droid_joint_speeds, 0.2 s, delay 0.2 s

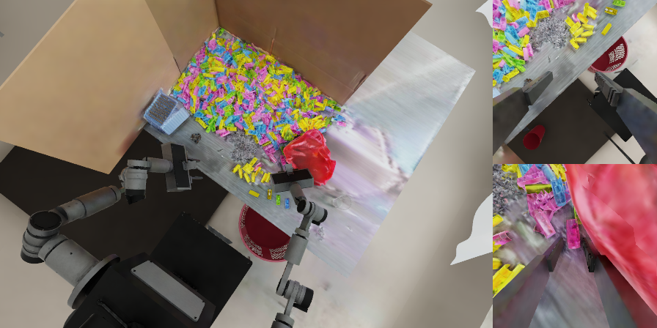R joints 152 -97 -102 -28 31 59 -38, 645 -72 15, 45 43 -78, 69 -72 0, 28. L joints -121 -94 129 -129 -23 128 -14, 405 189 179, 29 -29 -91, -71 -71 0, 60. Camera 391 -46 1232, 13 9 -99, 57 -82 0

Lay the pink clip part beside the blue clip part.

[0.01, 0.00, 0.01, 0.00, 0.02, 0.00, -0.02, 0.74, 0.00, 0.00, 0.00, 0.00, 0.00, 0.00, 0.00, 0.34]
